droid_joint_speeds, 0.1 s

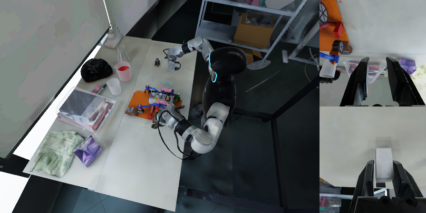R joints -84 -80 112 18 1 12 57, 267 -396 29, 3 -41 -91, 100 7 0, 20. L joints -108 89 -94 -23 28 -37 -55, 294 173 147, 49 -2 -87, 4 100 0, 21. Camera 200 532 902, 9 -53 -85, -99 -16 0

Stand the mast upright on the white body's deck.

[-0.10, -0.09, 0.00, -0.07, -0.05, -0.04, 0.10, 1.00, 0.00, 0.00, 0.00, 0.00, 0.00, 0.00, 0.00, 0.73]
